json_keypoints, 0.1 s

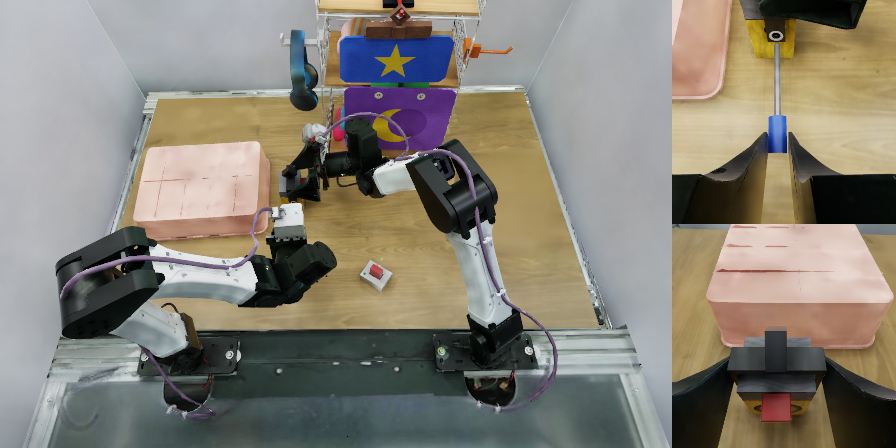R 384 97 94, -4 99 -11, 100 4 0, 72. L 236 90 64, 91 5 -42, 6 -100 1, 16. Camera -167 -19 861, 49 2 -87, -1 -100 -2
{"right": {"points": [388.7, -21.7, 107.5, 338.5, 95.8, 94.2, 430.1, 99.2, 94.5]}, "left": {"points": [126.8, 83.7, 114.0, 236.8, 71.7, 64.3, 234.7, 107.4, 64.0]}}

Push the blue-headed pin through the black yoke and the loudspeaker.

{"right": {"points": [388.6, -18.2, 110.3, 357.2, 99.7, 97.9, 407.7, 102.3, 98.1]}, "left": {"points": [131.4, 87.0, 114.0, 240.9, 83.1, 64.0, 239.8, 103.0, 64.1]}}
